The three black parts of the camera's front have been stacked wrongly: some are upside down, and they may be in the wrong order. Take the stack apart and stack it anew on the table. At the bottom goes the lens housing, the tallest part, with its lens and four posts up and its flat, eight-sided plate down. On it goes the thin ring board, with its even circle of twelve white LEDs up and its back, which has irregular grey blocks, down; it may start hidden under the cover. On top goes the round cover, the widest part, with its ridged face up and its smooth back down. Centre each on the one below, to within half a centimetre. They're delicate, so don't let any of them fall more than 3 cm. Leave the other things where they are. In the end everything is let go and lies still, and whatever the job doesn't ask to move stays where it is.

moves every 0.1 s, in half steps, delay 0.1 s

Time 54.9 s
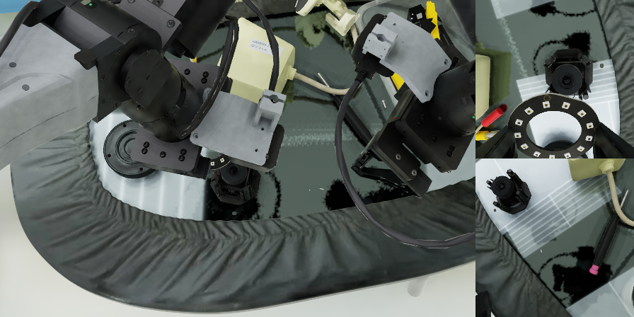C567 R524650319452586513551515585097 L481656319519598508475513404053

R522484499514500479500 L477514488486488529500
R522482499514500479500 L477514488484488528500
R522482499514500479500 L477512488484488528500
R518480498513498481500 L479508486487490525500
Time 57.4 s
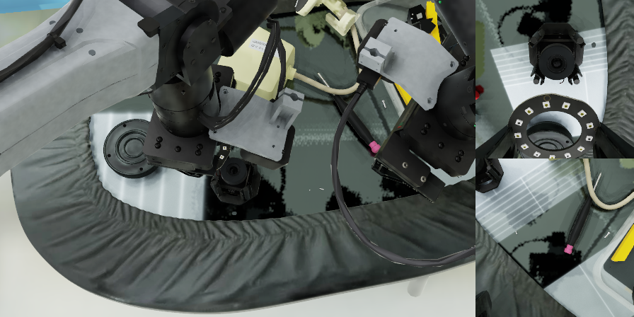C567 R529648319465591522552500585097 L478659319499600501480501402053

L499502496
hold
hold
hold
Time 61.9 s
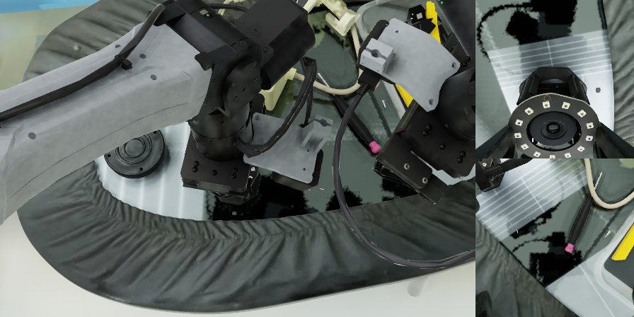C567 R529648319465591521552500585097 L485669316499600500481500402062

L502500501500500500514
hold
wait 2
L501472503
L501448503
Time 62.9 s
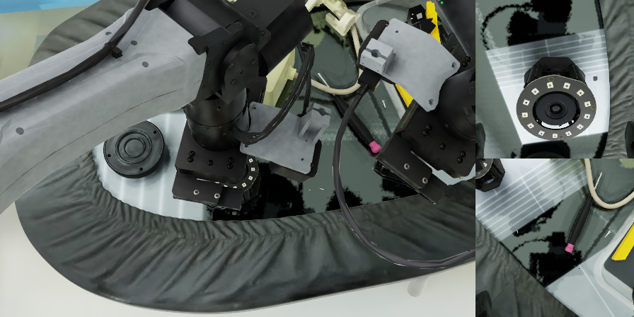C567 R529648319465591521552500585097 L480663319499600498482498402097

L414466522505504498500
L422476517503508499500
L431480514503510499500
L439480517504508499500
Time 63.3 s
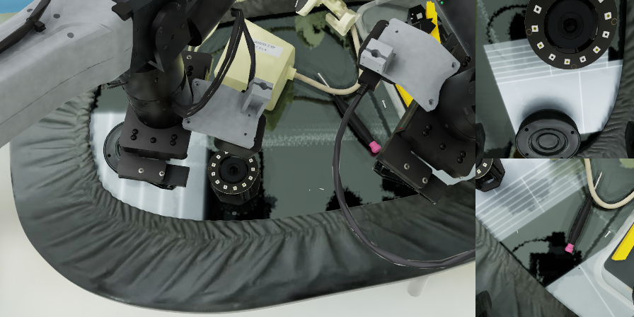C567 R529648319465591521552500585097 L469662322499600498483498401097

L444480514504508499500
L462478510505508498500
L469484508505508498500
L475488506507506498500
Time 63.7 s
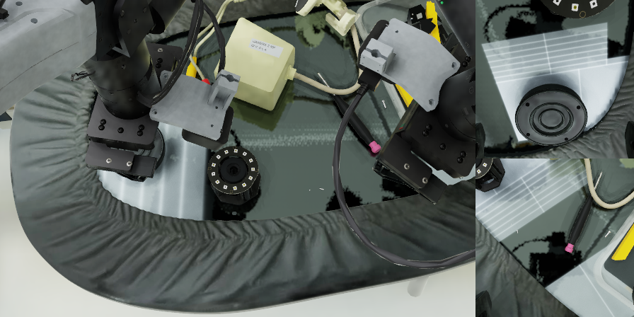C567 R529648319465591521552500585097 L463663324498600497482497402097

L475492506507504498500
L476490508507504498500
L477488511507504498500
L479488512508504496500
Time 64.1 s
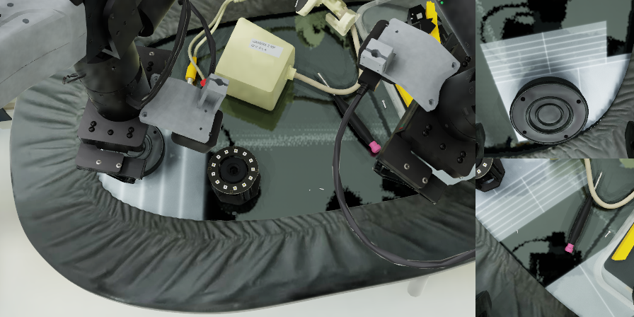C567 R529648319465591521552500585097 L460664325498600497481496402097

L478492509507504498500
L481490506507504498500
L487484506507504498500
L492480506507502498500
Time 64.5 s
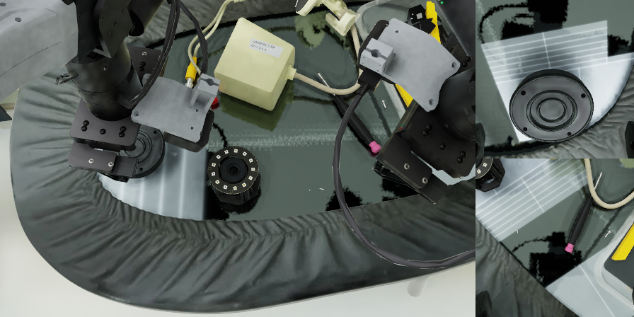C567 R529648319465591521552500585097 L458666325498600497481496402097

L492480506507502498500
L492480506507502498500
L492480506507502498500
L492480506507502498500
L490480505507502498500
L492482504507502498500
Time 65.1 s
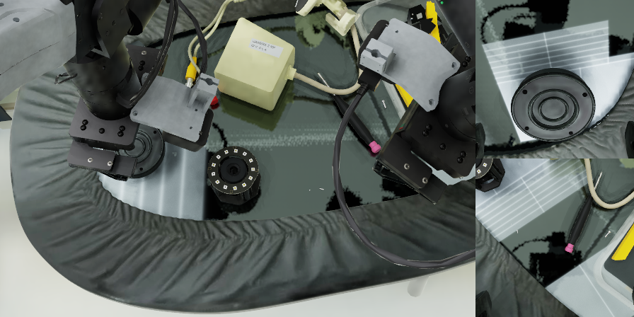C567 R529648319465591521552500585097 L458665326499600498481498402097

L493486502
L494488500
L493488502
L493486502
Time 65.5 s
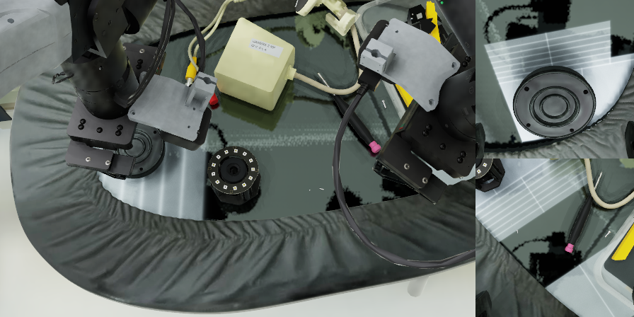C567 R529648319465591521552500585097 L458665326499600498480498402097

L493486502
L493486502
L493486502
L493486502
L496488501
L496494501
hold
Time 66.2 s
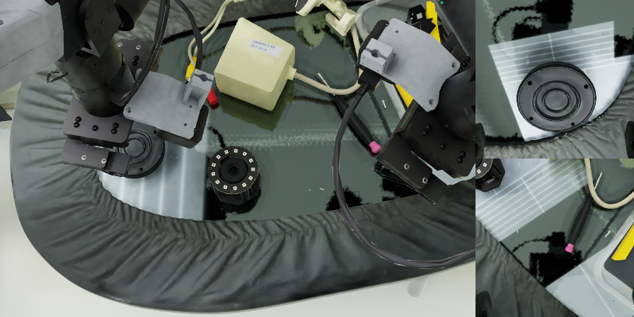C567 R529648319465591521552500585097 L457663326500600501480501402097

L496504499
L496504499
L496504499
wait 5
L500518500499500502495
L498534499499500502495
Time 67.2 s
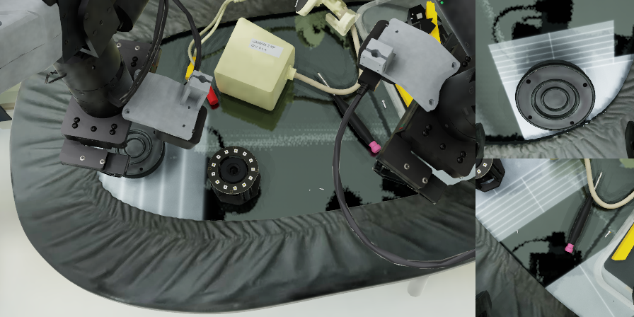C567 R529648319465591521552500585097 L457664326500600500480500402096

L498544499497500501494
L501546503
L502544507
L502536505
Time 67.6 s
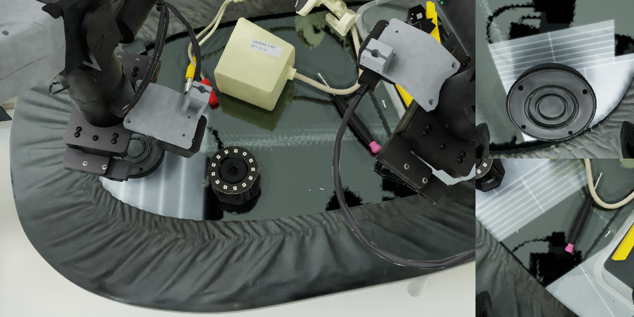C567 R529648319465591521552500585097 L456668326500600501480501402091

L501534503
L501532503
L500536500
L501538498
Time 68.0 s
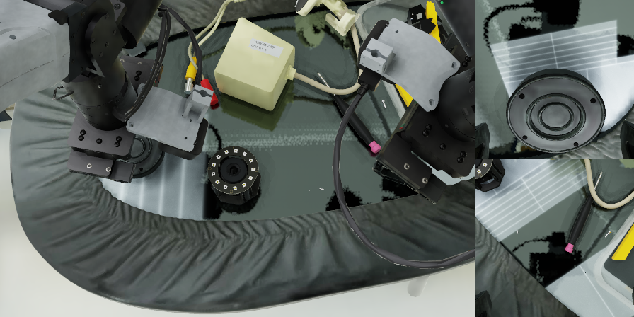C567 R529648319465591521552500585097 L457671326500600502480501402091

L501534498
L500530500
L500528500
L501526498
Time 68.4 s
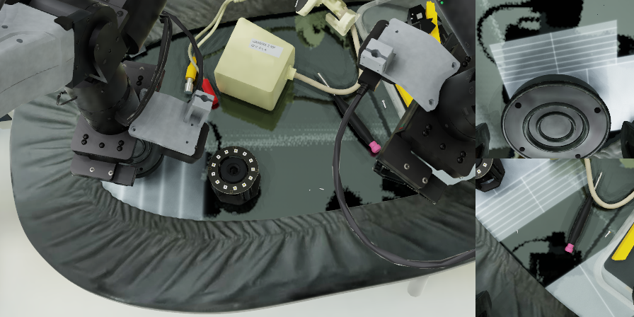C567 R529648319465591521552500585097 L457673326500600502480502402091

L499524496
L501520496
L499518496
L499518496
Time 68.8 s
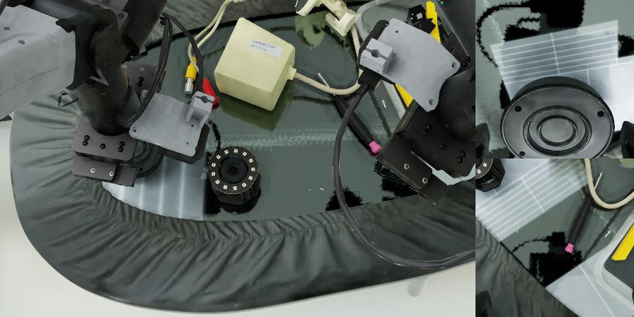C567 R529648319465591521552500585097 L457674326500600502480502402091

L501518496
L499518496
L499518496
L499518496
L499518496
L499518496
L501516496
L501510498
hold
